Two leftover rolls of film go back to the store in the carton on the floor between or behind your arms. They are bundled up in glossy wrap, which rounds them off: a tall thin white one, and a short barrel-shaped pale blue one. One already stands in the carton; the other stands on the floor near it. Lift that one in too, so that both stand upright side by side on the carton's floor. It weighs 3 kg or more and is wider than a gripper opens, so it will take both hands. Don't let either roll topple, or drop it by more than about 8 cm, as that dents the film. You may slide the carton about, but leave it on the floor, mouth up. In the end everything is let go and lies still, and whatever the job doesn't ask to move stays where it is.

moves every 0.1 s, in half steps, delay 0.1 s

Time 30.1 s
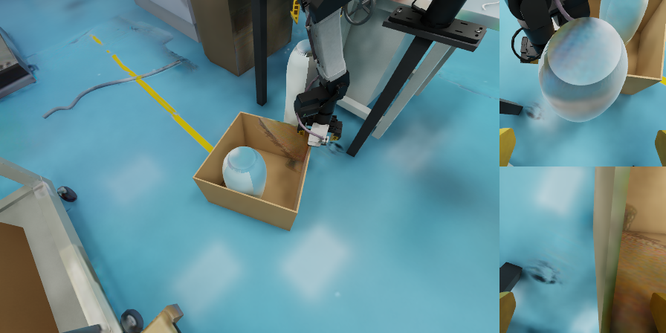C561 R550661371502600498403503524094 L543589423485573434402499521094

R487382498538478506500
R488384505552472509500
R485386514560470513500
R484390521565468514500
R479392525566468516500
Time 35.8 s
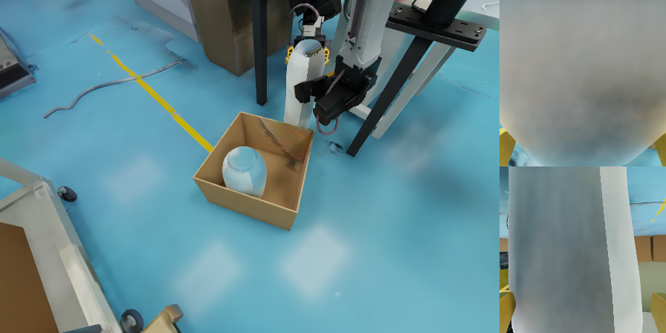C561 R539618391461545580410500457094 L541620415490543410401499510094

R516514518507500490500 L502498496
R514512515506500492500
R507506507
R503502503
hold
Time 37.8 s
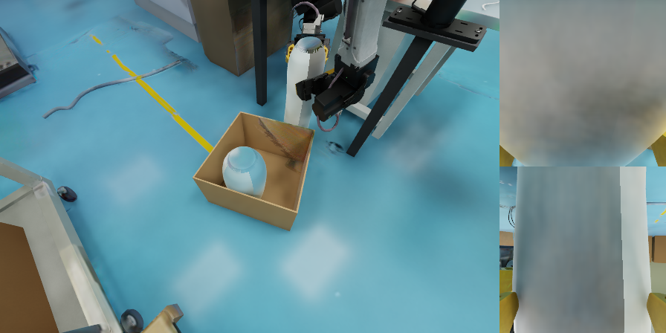C561 R541619397464543583410505458089 L541620418488539409401497512089

R499500493 L498504491508500500500
R507494510 L500504506507496502500
R508494512 L501504507507496502500
R508494512 L501504507507496502500
R505498509501508501506 L501500504510494499507
R504502504499510501506 L503498503514490498507
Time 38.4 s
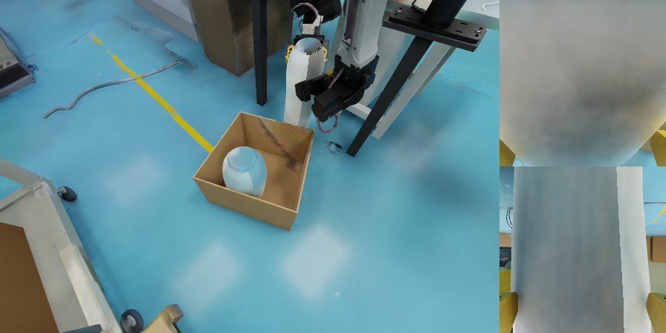C561 R540619395463543582410506456091 L540621416486539409401497514091

R499504501497510506500 L503496497513490499500
R494506497495508507500 L506494489507494496500
R497506497495506507500 L509494486506496495500
R499504499496506504500 L508494488504496496500
R500504500496504504500 L509492489503496494500
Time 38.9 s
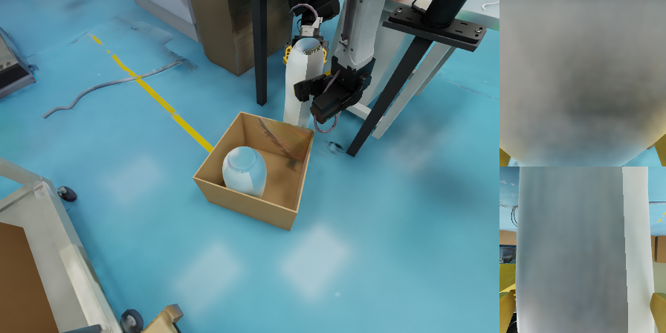C561 R540619395465543583409506459094 L539621416488543411401495511094

R500504500497504503500 L509492492503496494500
L507492493
L507494496
L507492496500498494500
R503502503 L507492496500498494500
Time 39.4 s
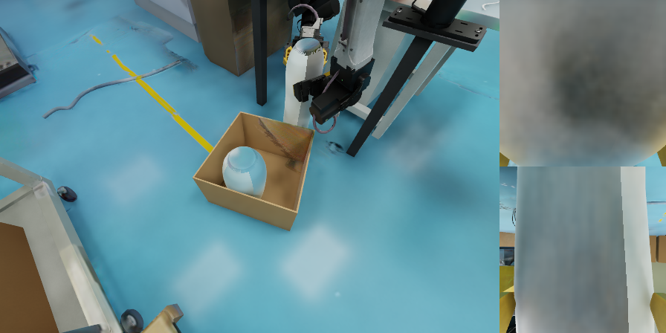C561 R539619395465544583409504459094 L539621415489544411401495510094

L507494496
R503502503 L507494496
L507494496
R503500503 L507494496
R503500503 L507494496
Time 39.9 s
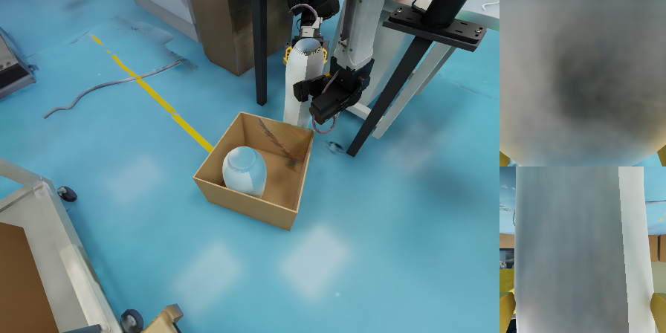C561 R539619395465544583408503460094 L539621415490545411400496509094

L506496495
L504496496
L504496496
L504496496
L504496496
L504496496
R503500503 L503496497
R503500503 L501496499
R503500503
R503500503
R503500503
R503500503
R519492523509504498500 L517482477489508491500
R533482545516506496500 L533466453479512484500
R536464560524508500500 L537438436471518480500
R538444577534508501500 L543412420464524476500
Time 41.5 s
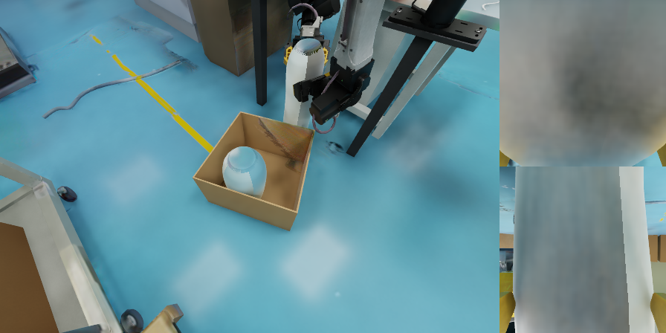C561 R539619394465544583408503460094 L540620414490544411401498510094

R529418582538508506493 L540386420463526477493
R500500500500500500493 L500500500500500500493
R500500500500500500500 L500500500500500500494
R502506509 L497508503496502501495
R504506507 L497508503496502501495
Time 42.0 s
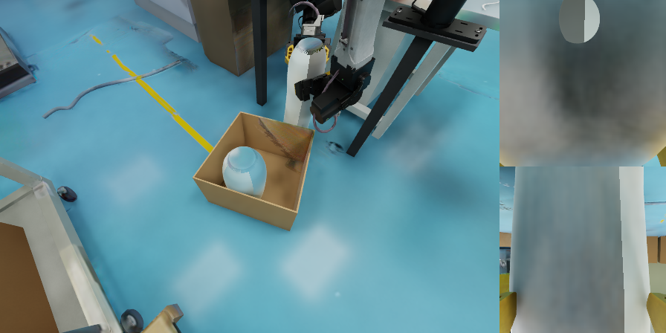C561 R540619395466544583408505460089 L540619415490546412401498510092

R504506507 L494506500496504501495
R504506507 L496506498496504501505
R504506507 L496506498
R504506507 L496506498
R503506503497500503506 L493504495490504504514
R499508499496498504506 L490504493484506506500
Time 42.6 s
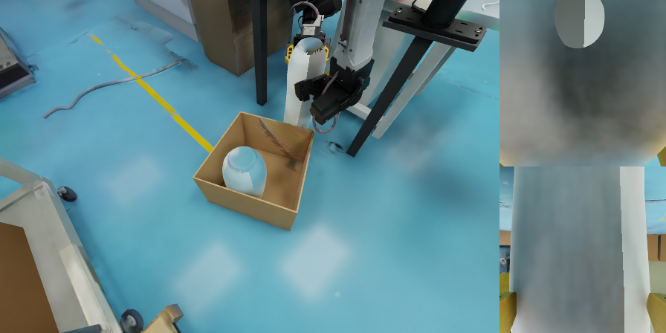C561 R540619395466543584408504460090 L540619415490546412401499510092

R500504497 L491504487486506505500
R504500499 L493506487491504508500
R504500499 L496508490495502507500
R507498505501500499500 L500506489495502507500
R509498510503502497500 L503506489496502504500
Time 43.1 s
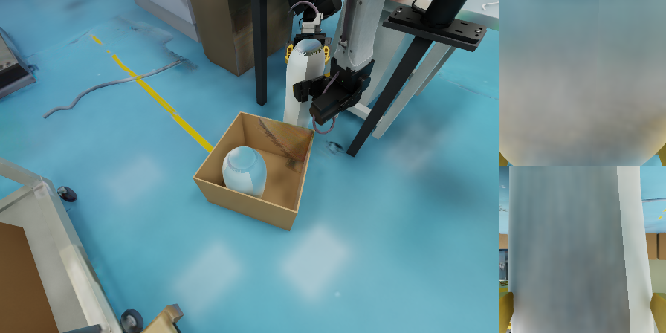C561 R539620394464543583409501460094 L540618413489540409401501513094

R511496515 L505504487496502504500
R513496520506504497500 L506504486494502503500
R517494525507504496500 L508502485494502503500
R516494523507504496500 L508502485494502503500
R516494523507504496500 L508502485494502503500
R516494523507504496500 L508502485494502503500
R516494523507504496500 L508502485494502503500
R516494523507504496500 L508502485494502503500
R516494523507504496500 L508502485494502503500
R516494523507504496500 L508502485494502503500
R516494523507504496500 L508502485494502503500
R516494523507504496500 L508502485494502503500
R516494523507504496500 L508502485494502503500
R516494523507504496500 L508502485494502503500
R516494523507504496500 L508502485494502503500
R516494523507504496500 L508502485494502503500
R521486541513506496500 L511484471490504501500
R524478556519508497500 L513466458486506499500
R527466568526510498500 L519448447479510495500
R531450578533510500500 L525430439475514490500
R530434583535512503495 L530412435472516487495
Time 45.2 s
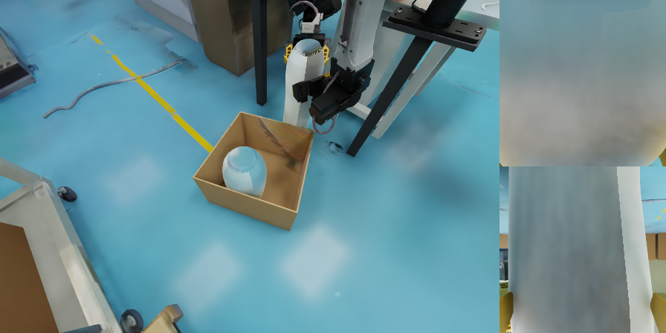C561 R539620394464543583409502459094 L539617412487539409401500514095

R529418588541512506495 L530392429468520486495
R523396587539514507494 L526370428465524486494
R519374589541514509504 L520346427461526487504
R509344590545514513500 L513318431454532488500
R500500500500500500500 L500500500500500500500
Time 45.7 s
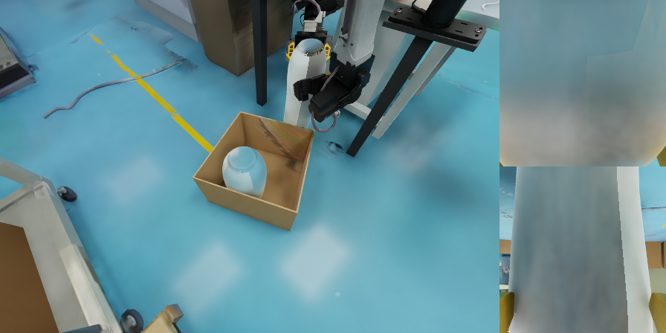C561 R540619394469548582407504462091 L541615413489546412401498512091

R500500500500500500500 L500500500
R494510505510496507500 L488540505503502506500
R497510503505496506500 L491540505503500506500
R500510503504498504500 L494540505507500505500
R503508503 L498538504508498503500
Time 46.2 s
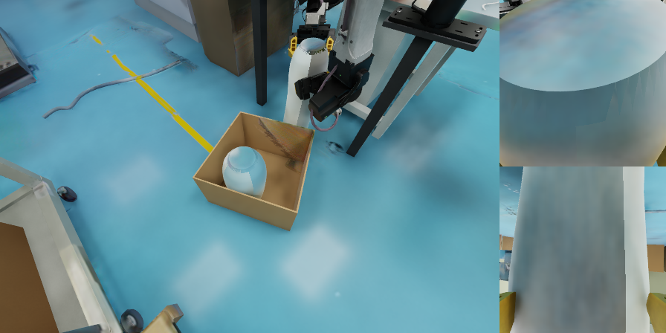C561 R541618394471548583407507463089 L542610412489542410401501513089

R503508503500500503514 L498538504508498503500
R501508501 L498538504508498503500
R503508500500500500496 L500538506508496503500
R503506500499500499494 L504538507510494502500
R506504503 L502536509511494503500
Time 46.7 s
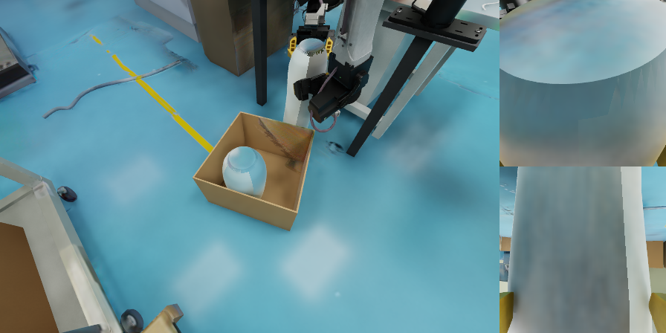C561 R540619394469547583407505463092 L541611411487541410401501515089

R507504502 L504536507513494502500
R507504502 L504536507513494502500
R503508500503498500514 L494540511505496506514
R497512497506496503500 L484544515501498510506
R494510497506498503500 L479556519504498510500
R496508496 L478566520510496507500
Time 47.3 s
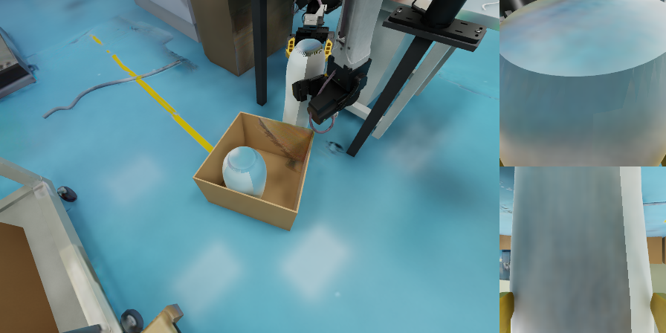C561 R539619394467544584407503462094 L540611410484536408402500518094

R499506493 L485564519514492506500
R500506494 L488564516518490505500
R502506496 L489566515521488505500
R506506503 L493562510522488504500
R508506512500500494500 L496560504521488502500
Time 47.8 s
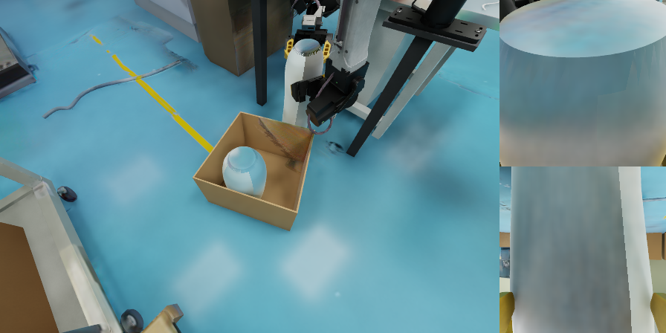C561 R538619394467543584407502462094 L539612410481530407402500520095

R512504516502502493500 L499558501523488501500
R515502519503502489500 L501558504524488502500
R519502523503502489500 L504556502523488501500
R521500529506504489500 L507550496520488498500
R524500532508504488500 L509548495519488497500
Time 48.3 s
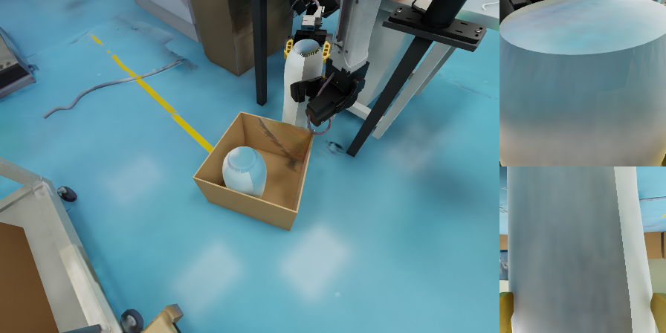C561 R537620394466543584407500462094 L538612410481530406402501520095

R524498532508504488495 L509548495520488498495
R523498534508504488495 L510548493520490498495
R523498534508504488495 L510548493519490497495
R523498534508504488508 L510546493519488497508
R524498532508504488500 L510546493519490497500
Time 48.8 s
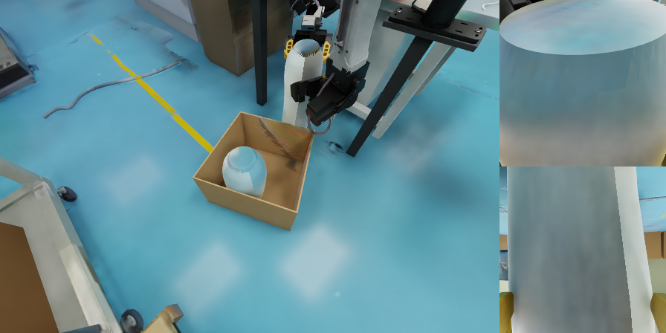C561 R537620394466543584408500462094 L538612410481530406402501520094

R524498532508504488500 L507548493519490497500
R523498534508504488500 L509546492519490497500
R523498534508504488500 L510548493519488497500
R524498532508504488500 L510548493519488497500
R523498534508504488500 L507548493519490497500
R523498534508504488500 L507548493520490498500
R524498532508504488500 L509548495519488497500
R523498534508504488500 L510546493519490497500
R523498534508504488500 L507548493520490498500
R523498534508504488500 L509546492519490497500
R500500500500500500500 L500500500500500500500
hold
R499506493 L497510506
R499506493 L497510506
R497506494 L497510506
R499506496 L496510504
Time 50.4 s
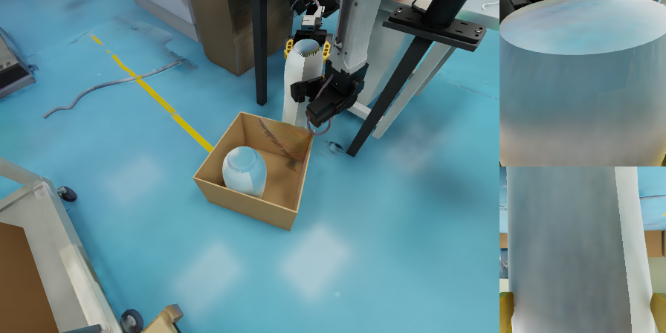C561 R537620394466542584407500462094 L538612410481530406402501520095

R499506496 L496510504
R500506494 L497510506
R500504497497498494514 L501508516513490505514
R500502500498496491500 L502504526524480508500
R500502500498496491500 L504508534531482504500
R499500496498496491500 L505512541533486500500
R499500490497494494500 L507526537524492494500
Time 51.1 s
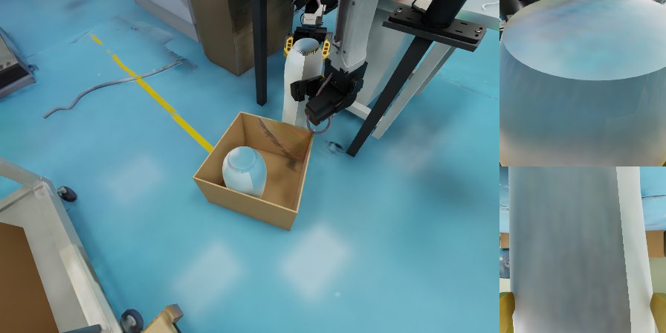C561 R537620395467542585407501463094 L538611412484538409401495516095

R498500489497494494500 L504540537522494491500
R496500487496494496500 L500554533519494494500
R496498487496496496500 L495560527516496496500
R498498489496496496500 L491558519510496499500
R498498489 L489558515508496500500
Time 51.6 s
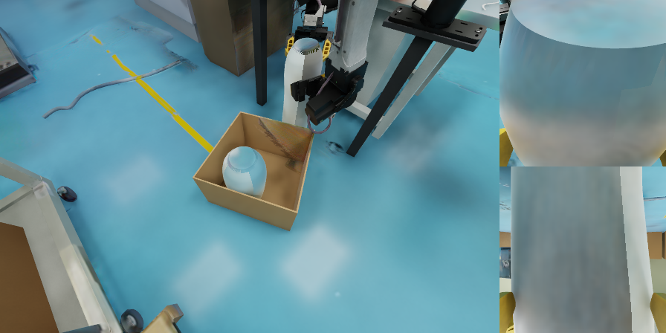C561 R538620396467542584407502462094 L540613414485542410401497515095

R499498493 L490550507507494502500
R499498496 L490544498507492505500
L494544503511490506500
R500498503501502501500 L496542501513492505500
R504496507 L500538500511492500500
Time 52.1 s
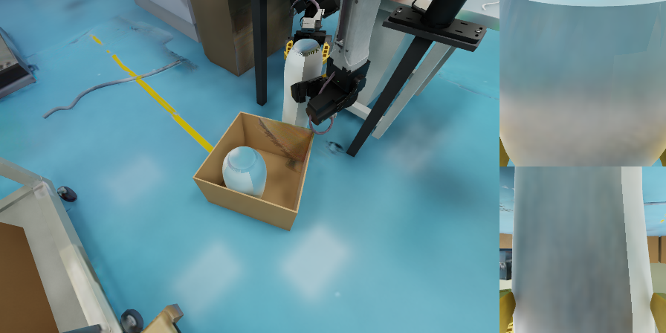C561 R538620394466544583408504460094 L539614412484536408401498516095

R505496512503504500500 L503536494509492498500
R505496512 L504536496511492498500
R506496519504506502495 L509532495511492498495
R510494526506508500495 L513528493510492493495
R512494527506508500495 L516528494510492493495
